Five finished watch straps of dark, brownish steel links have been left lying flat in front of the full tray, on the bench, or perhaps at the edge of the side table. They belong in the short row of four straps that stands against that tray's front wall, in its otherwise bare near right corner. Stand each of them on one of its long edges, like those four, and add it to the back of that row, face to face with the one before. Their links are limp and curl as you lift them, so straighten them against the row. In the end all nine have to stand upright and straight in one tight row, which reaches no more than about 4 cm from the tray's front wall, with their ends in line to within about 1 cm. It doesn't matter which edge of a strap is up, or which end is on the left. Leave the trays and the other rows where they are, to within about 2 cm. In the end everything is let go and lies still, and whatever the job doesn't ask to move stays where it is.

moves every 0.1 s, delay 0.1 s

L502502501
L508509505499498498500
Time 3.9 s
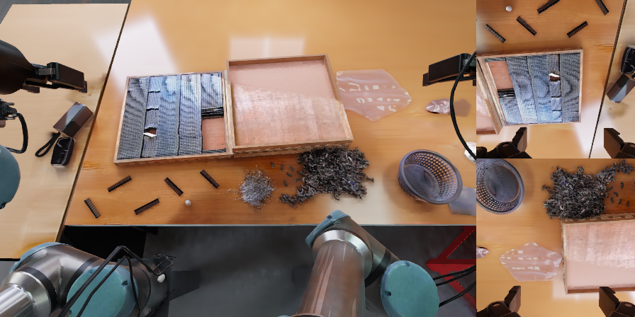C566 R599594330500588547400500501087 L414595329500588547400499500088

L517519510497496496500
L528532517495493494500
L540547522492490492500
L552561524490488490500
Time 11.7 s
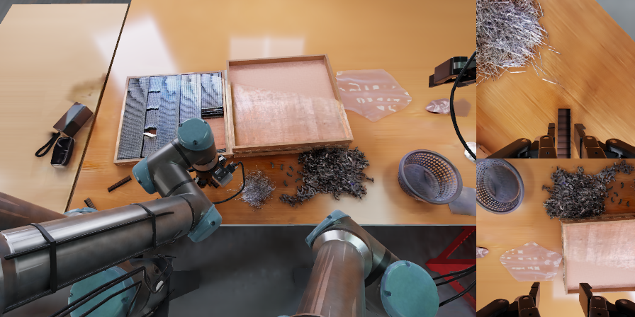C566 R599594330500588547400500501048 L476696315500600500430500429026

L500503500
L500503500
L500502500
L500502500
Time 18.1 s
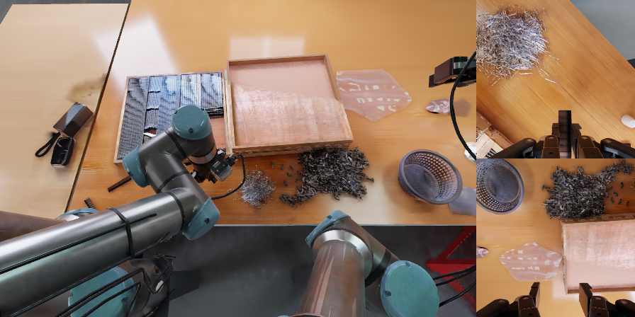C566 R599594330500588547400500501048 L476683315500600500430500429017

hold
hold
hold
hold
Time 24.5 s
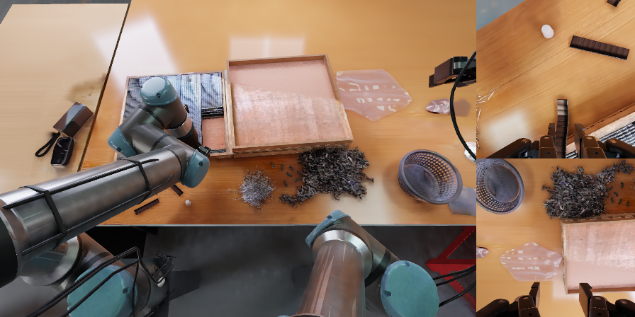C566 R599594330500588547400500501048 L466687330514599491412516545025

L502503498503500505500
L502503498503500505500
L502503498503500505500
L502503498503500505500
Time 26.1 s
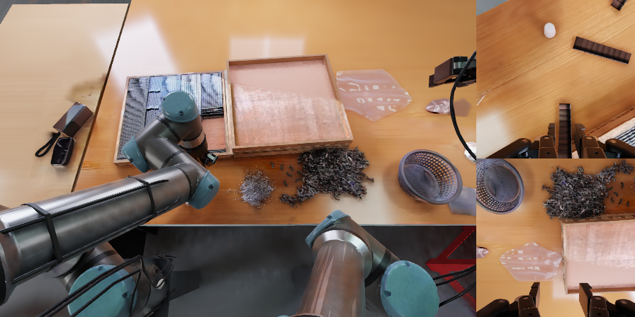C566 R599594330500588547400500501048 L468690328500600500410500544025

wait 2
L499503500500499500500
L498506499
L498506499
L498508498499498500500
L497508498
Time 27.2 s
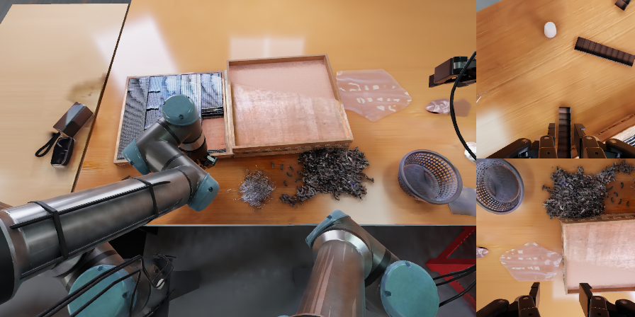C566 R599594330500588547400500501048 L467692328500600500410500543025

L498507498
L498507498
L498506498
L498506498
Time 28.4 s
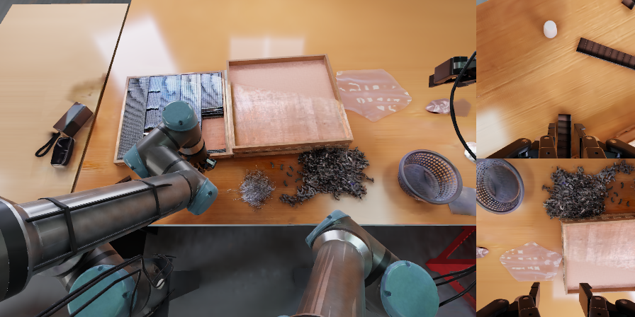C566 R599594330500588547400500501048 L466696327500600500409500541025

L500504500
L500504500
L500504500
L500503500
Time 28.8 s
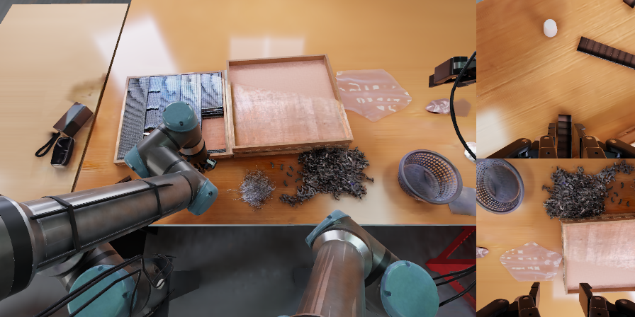C566 R599594330500588547400500501048 L466697327500600500409500541025

L499503500
L499502499
L499502499
hold
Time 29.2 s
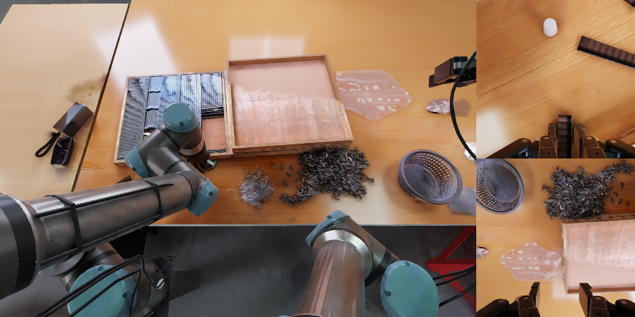C566 R599594330500588547400500501048 L466697327500600500409500541025

hold
hold
hold
hold
hold
L500499501
L500498500
hold
L501499500
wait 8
L499500500500499500475
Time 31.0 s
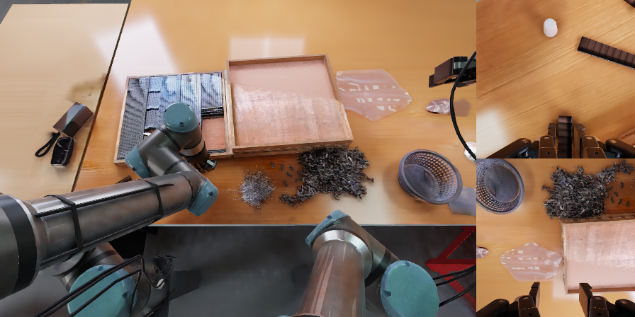C566 R599594330500588547400500501048 L466697327500600500409500541025

L499500500500499500475
L499500500500499500475
hold
L499500500500500500483
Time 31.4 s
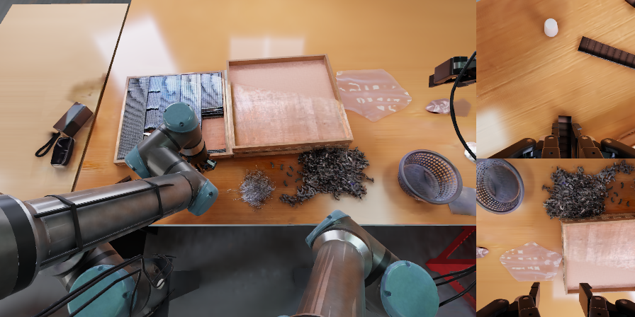C566 R599594330500588547400500501048 L466697327500600500409500541017

L499500500500500500483
L500500500500500500483
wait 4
L500493500
L500485500
L500471500
L501458501
L500453502498501496490
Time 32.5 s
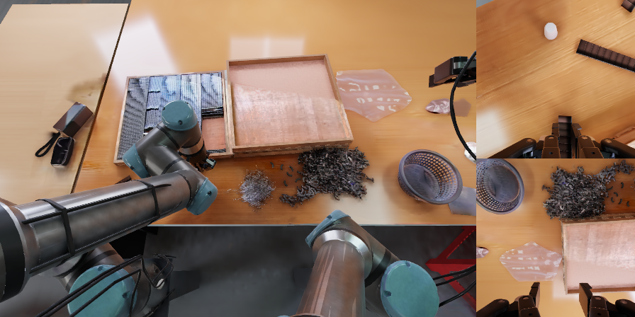C566 R599594330500588547400500501048 L466694326500600500409500540017

L500451503496502492490
L497461507492503485490
L495472510489503480490
L495483510491503482490
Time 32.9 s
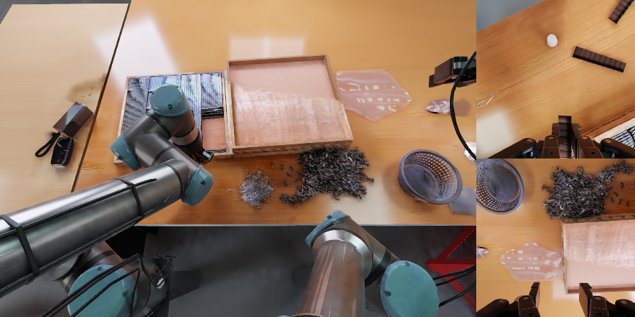C566 R599594330500588547400500501048 L466684327506600496409507542017

L494490511490503481490
L493494511491503481490
L494495511491503482490
L494496511491503482490
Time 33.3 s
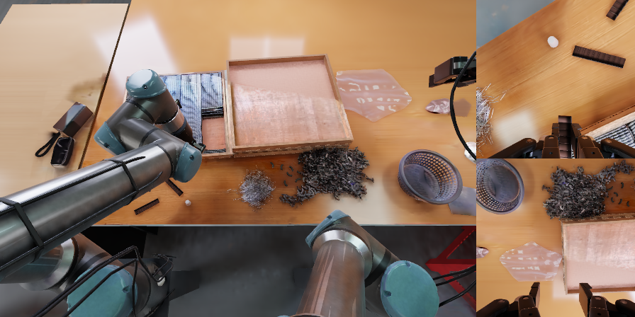C566 R599594330500588547400500501048 L464680329521597488413524543017

L494496511491503482490
L494497511492502483490
L494497510492502485490
L495498509493502486490
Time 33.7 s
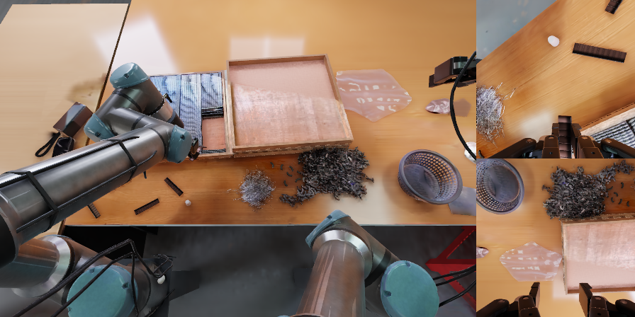C566 R599594330500588547400500501048 L463680332535592480419540542017

L495498508493502487490
L496498507494502488490
L496498507495502489490
L497498506495501490490
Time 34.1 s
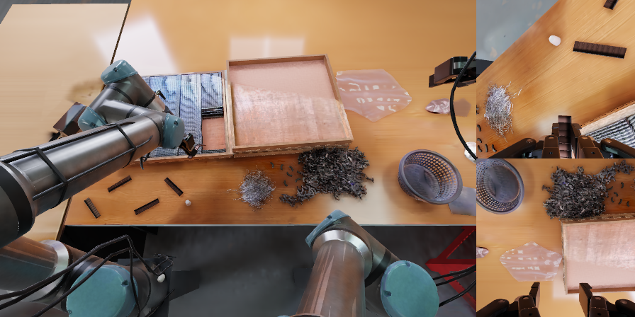C566 R599594330500588547400500501048 L462679333544586474425551541017

L497498506496501491490
L497499505496501493490
L497499505497501494490
L498499505497501494490
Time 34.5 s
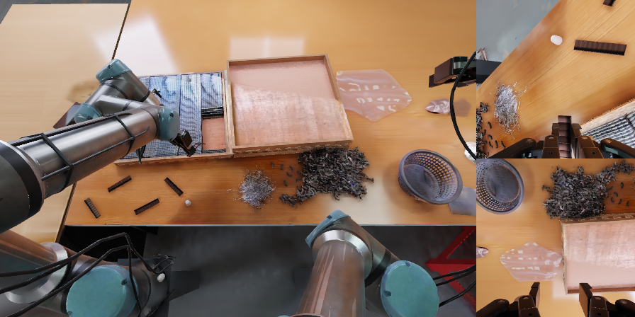C566 R599594330500588547400500501048 L461679334550581470429558540017

L498499504497501494490
L498499504497501494490
L498499504497501494490
L498499504497501495490
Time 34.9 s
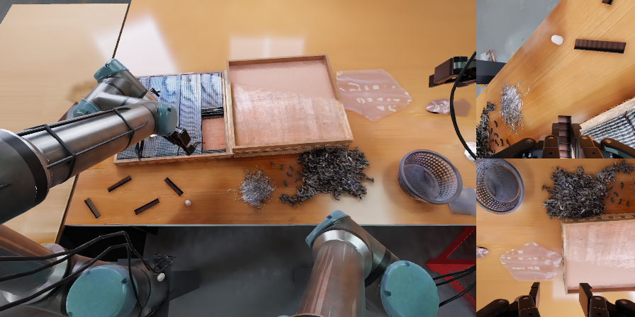C566 R599594330500588547400500501048 L461678335554578468432563539017

L498499504497501495490
L498499504497501495490
L498499504497501494490
L498499504497501494490
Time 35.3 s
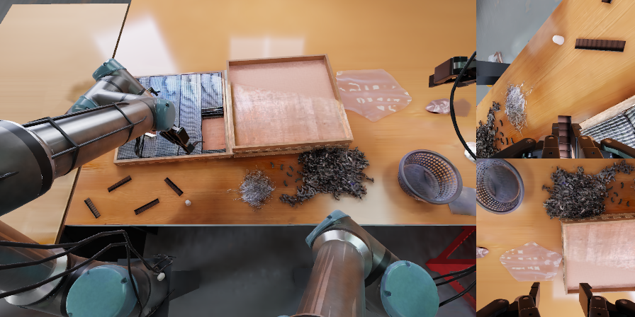C566 R599594330500588547400500501048 L460678336557575465436566538017

L498499504497500495490
L498499503498500496490
L499500502
hold
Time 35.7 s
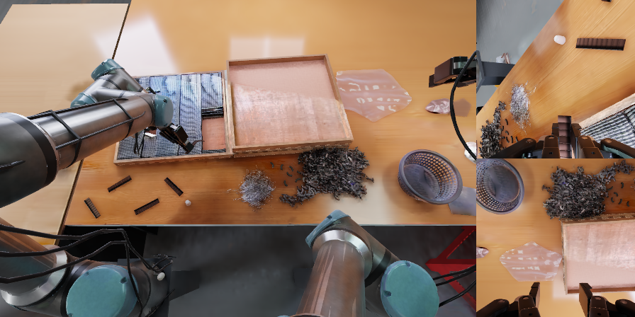C566 R599594330500588547400500501048 L460678337560571463439570537017

hold
R500501502
R499503507500501501500
R497506515501501503500
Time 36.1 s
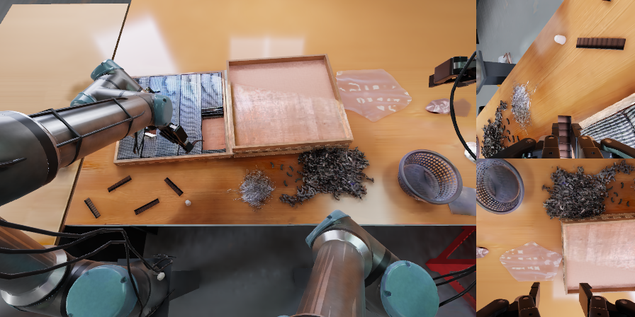C566 R599594330500588547400500501048 L460678337560571463439571536017

R493511525502502504500
R489516536502503507500
R482522547503504509500
R474528556503505511500
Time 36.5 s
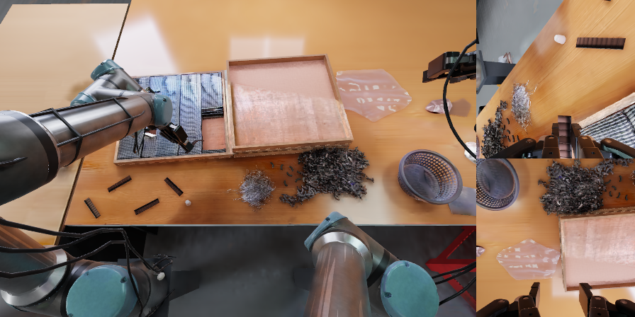C566 R598596335499588548400497502048 L460678337561571463439571536017

R464534564503506513500
R451541569503506515500
R438547571503506517500
R423554570502507518500
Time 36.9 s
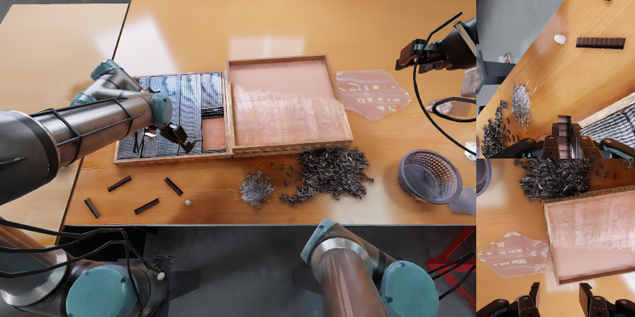C566 R590604350492586551401487507048 L460678337561571463439571536017

R408560567501507520500
R425548549501505516500
R414552543500505517500
R403556535499505518500
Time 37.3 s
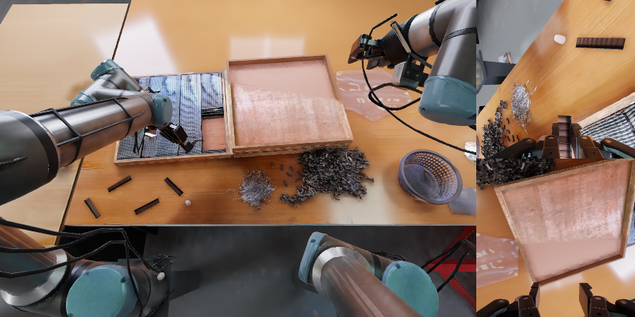C566 R572616365482583553405472512048 L460678337561571463439571536017

R385564529497505521500
R405552520497504517500
R395556511496504518500
R388559500495504519500
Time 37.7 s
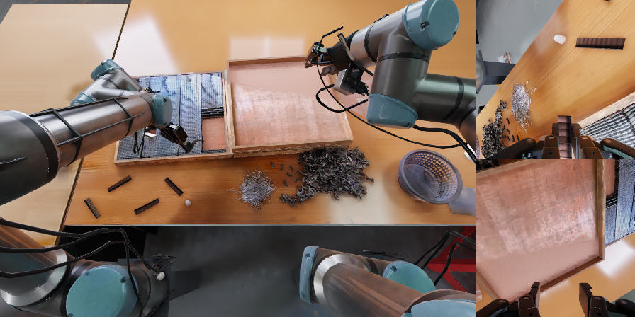C566 R549630373472580553411458516048 L460678337560571463439571536017

R410547496496503515500
R400552487494503516500
R394556476493503517500
R385561464491502519500
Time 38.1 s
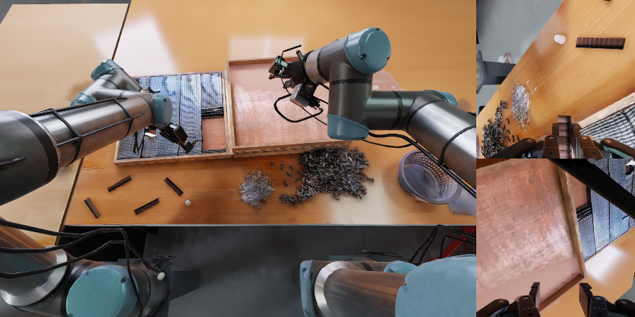C566 R525642373462578551418447520048 L460678337560571463439571536017

R408549468492502515500
R408549459491502515500
R411547453491502515500
R411548445490501515500
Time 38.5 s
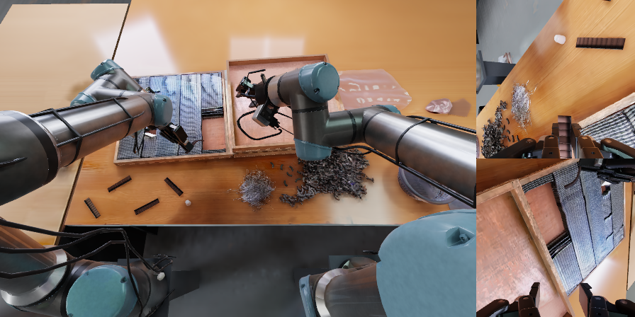C566 R501655365453575546426438526048 L460678337560571463439571536017

R414547440489501515500
R423543440490501514500
R435537444490501512500
R449530452492500509500
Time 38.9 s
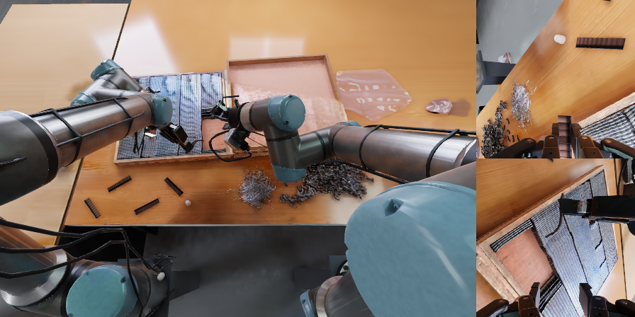C566 R480666352444572541435432532048 L460678337560571463439571536017

R464522463494500506500
R477514476496500504500
R487508485498500502500
R493505492
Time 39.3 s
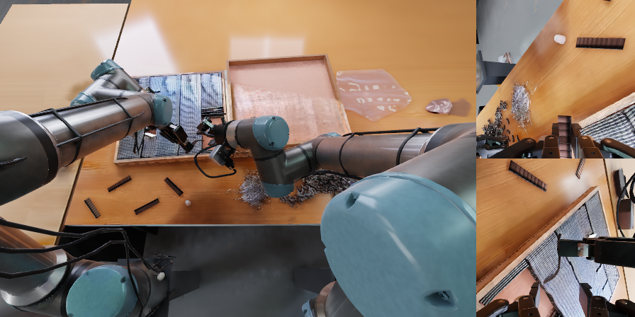C566 R470671343440571537439429536048 L460678337560571463439571536017

R497503496
R498502498
hold
hold
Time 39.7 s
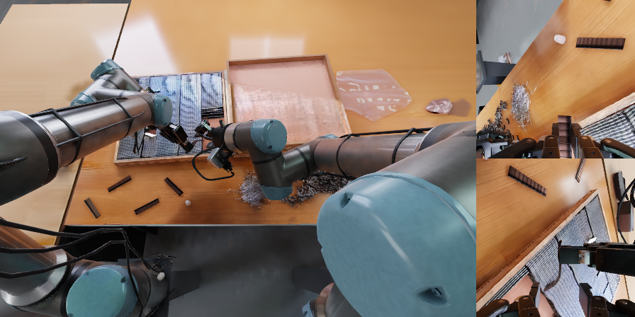C566 R469672342440571537439429536048 L460678337560571463439571536017

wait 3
R497502499 L502497499
R493504499 L504495498
R493504499 L504494498
R491505501 L506493496
R491506503 L507492496
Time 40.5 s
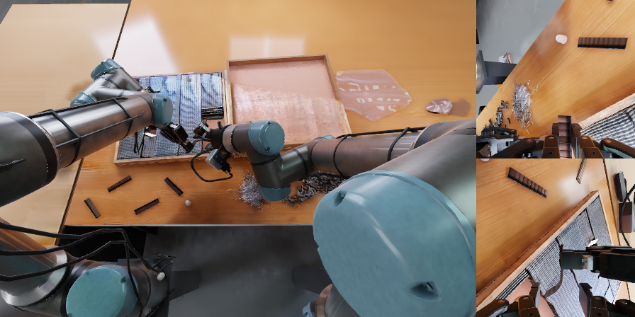C566 R468673341440571537439429536048 L460677337561571463439571536017

R493505503 L506493496
R493505504 L506493496
R493504504 L505493496
R495503504500500500460 L504495497
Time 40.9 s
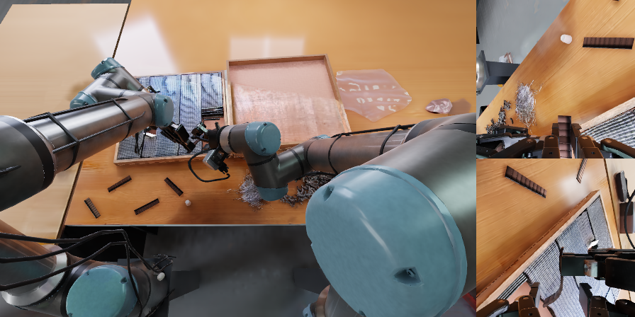C566 R466675341440571537439429536048 L462675336561571463439571536017

R496502503500500500460 L503497498
R498501502500500500460 L502498499
R499500502
R499499501500500500467
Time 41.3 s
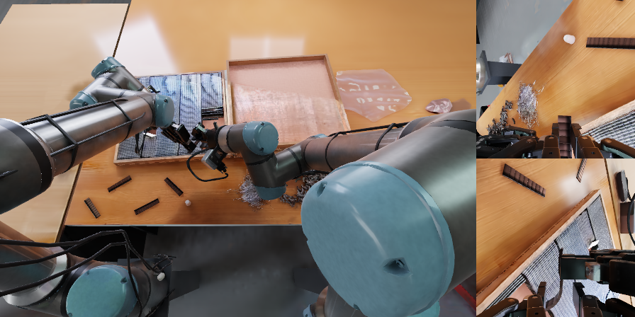C566 R465675342440571537439430537026 L462675335561571463439571536017

R499499501500500500481
R500499501500500500492
R500500500500500500492
R500500500500500500495
